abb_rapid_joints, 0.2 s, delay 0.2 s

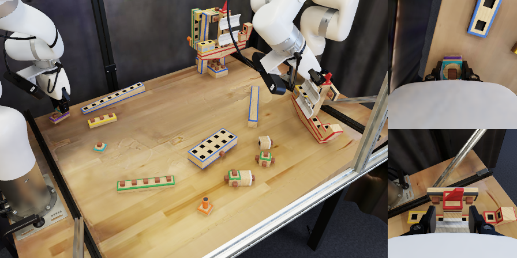R joints 14 3 8 63 23 99 42, -206 -290 211, -17 -69 -70, -91 38 -15, 44. L joints 42 1 18 33 -1 32 224, 336 350 40, 1 0 -100, -95 -30 -1, 31. Camera -679 499 700, 63 -45 -64, -58 -82 0
T_ROB_R: MoveAbsJ [13.6,2.9,8.2,63.4,22.9,99.3,41.8], vmax, fine, tool0;
T_ROB_R: g_MoveTo 44.3;
T_ROB_L: MoveAbsJ [41.8,0.8,18.0,33.3,-1.4,31.6,223.6], vmax, fine, tool0;
T_ROB_L: g_MoveTo 30.6;

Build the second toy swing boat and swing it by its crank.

T_ROB_R: g_MoveTo 45.8;
T_ROB_L: MoveAbsJ [41.8,2.5,18.0,33.5,-2.2,30.9,224.3], vmax, fine, tool0;
T_ROB_L: g_MoveTo 0.0;
